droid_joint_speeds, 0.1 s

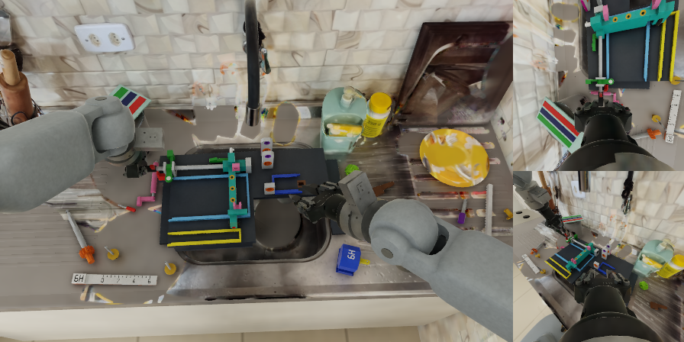R joints -111 -23 71 124 109 -30 12, 496 -166 178, 59 42 -69, 57 -82 0, 34. L joints -63 -73 128 -83 -70 23 39, 608 191 106, 27 2 -96, -96 0 -27, 16. Camera 126 -62 952, 48 -2 -88, -4 -100 0

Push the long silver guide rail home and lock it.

[0.00, 0.00, 0.00, 0.00, 0.00, 0.00, 0.00, 0.66, -0.03, 0.04, 0.01, -0.06, 0.03, -0.03, -0.06, 1.00]
